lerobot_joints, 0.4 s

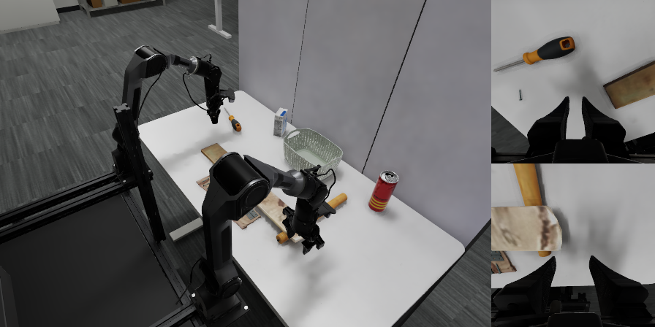R joints 0 92 -48 -1 50 0, 259 -306 72, -1 1 -100, -1 -100 -1, 56. L joints 6 110 -77 0 58 40, 374 345 82, 2 1 -100, -51 -86 -2, 21. Camera -171 -643 840, 43 61 -67, 82 -58 1
{"right_j1.pos": -0.3, "right_j2.pos": 92.0, "right_j3.pos": -47.8, "right_j4.pos": -0.6, "right_j5.pos": 49.9, "right_j6.pos": 0.2, "right_grip.pos": 56, "left_j1.pos": 6.3, "left_j2.pos": 110.1, "left_j3.pos": -76.9, "left_j4.pos": -0.2, "left_j5.pos": 58.1, "left_j6.pos": 40.3, "left_grip.pos": 21}

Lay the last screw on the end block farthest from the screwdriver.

{"right_j1.pos": -0.3, "right_j2.pos": 92.0, "right_j3.pos": -47.8, "right_j4.pos": -0.6, "right_j5.pos": 49.9, "right_j6.pos": 0.2, "right_grip.pos": 56, "left_j1.pos": 14.6, "left_j2.pos": 117.5, "left_j3.pos": -87.7, "left_j4.pos": -0.9, "left_j5.pos": 62.7, "left_j6.pos": 53.0, "left_grip.pos": 21}
